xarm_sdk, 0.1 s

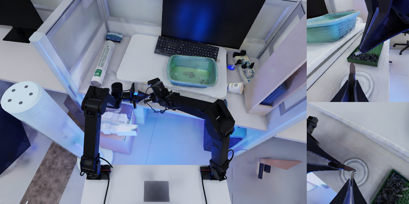R 414 7 32, 64 27 -72, 40 -92 1, 4. L 434 56 -8, 14 -98 -10, -99 -14 -7, 11. Camera -134 29 873, 51 -2 -86, 0 -100 2
right.set_servo_cartesian([414.1, 7.3, 31.7, 179.2, -44.1, 24.0])
right.set_gripper_position(36)
left.set_servo_cartesian([434.3, 56.0, -8.1, -144.4, -83.1, -117.5])
left.set_gripper_position(103)

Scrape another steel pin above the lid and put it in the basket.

right.set_servo_cartesian([415.4, 9.2, 33.1, 179.4, -44.4, 24.0])
right.set_gripper_position(0)
left.set_servo_cartesian([434.3, 56.0, -8.1, -143.7, -83.1, -118.2])
left.set_gripper_position(0)
